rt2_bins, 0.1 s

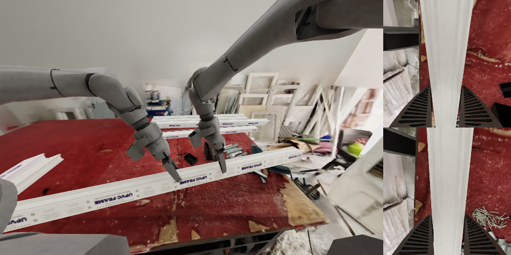R 249 -102 187, -16 -29 -94, 93 28 -25, 63. L 198 93 199, -10 -44 -89, 93 28 -24, 60. Base. Camera -103 26 595, 87 1 -50, 1 -100 0

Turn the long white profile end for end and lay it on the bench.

0 122 128 128 127 130 124 143 125 129 127 127 130 124 205 128 128 128
